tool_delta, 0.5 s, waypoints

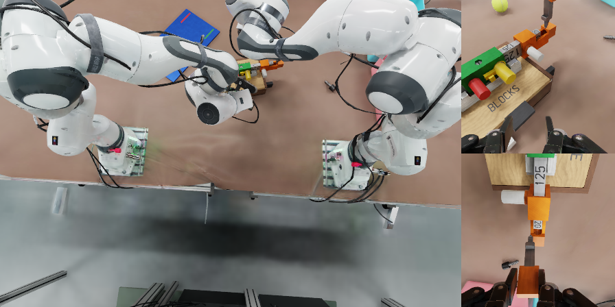R 202 820 612, 55 83 9, -20 3 98, 26. L 66 894 449, 37 74 56, 84 0 -55, 40. Camera 1035, 0 98 22, 100 0 0

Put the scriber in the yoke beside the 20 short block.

R504509498497499504474 L500500500499499501501
